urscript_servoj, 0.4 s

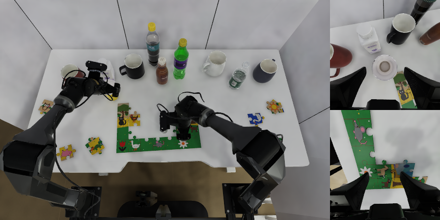R joints 40 107 -70 -2 57 -50, 266 -83 38, 0 1 -100, 100 4 0, 80. L joints -10 98 -70 -1 35 4, 427 226 108, 48 -12 -87, -23 -97 1, 97. Camera 0 -8 850, 39 -1 -92, -1 -100 0
servoj([0.6972, 1.8673, -1.2250, -0.0333, 0.9870, -0.8731]) # right
rq_move(51) # right
servoj([-0.1814, 1.7067, -1.2220, -0.0200, 0.6133, 0.0699]) # left
rq_move(7) # left

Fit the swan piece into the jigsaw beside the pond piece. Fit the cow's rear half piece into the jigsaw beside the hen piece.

servoj([0.6967, 1.8640, -1.2327, -0.0312, 1.0138, -0.8752]) # right
rq_move(53) # right
servoj([-0.1814, 1.6481, -1.2205, -0.0150, 0.6697, 0.0647]) # left
rq_move(4) # left
